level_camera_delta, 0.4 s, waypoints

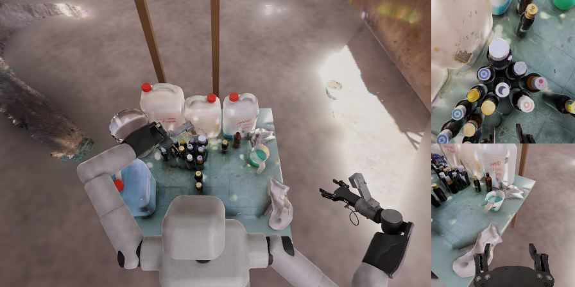R 479 998 352, -43 58 69, 85 2 52, 70. L -211 1155 596, 19 97 12, 57 -1 -82, 40. Camera 1298, -1 87 49, 100 1 0

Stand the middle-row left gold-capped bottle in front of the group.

L451508558500497500501
